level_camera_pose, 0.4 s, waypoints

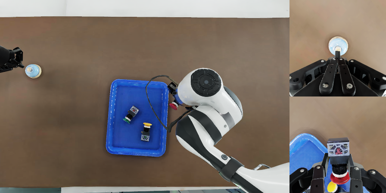R 149 764 75, 0 100 0, 72 0 -69, 37. L -514 771 219, 0 100 -1, 72 1 69, 1. Camera 866, 1 99 11, 100 -1 0
R537691269500600500572500431037 L371693305500600499572501569001

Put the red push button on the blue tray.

R515694270500600500572500430000 L371693305500600499573501569000
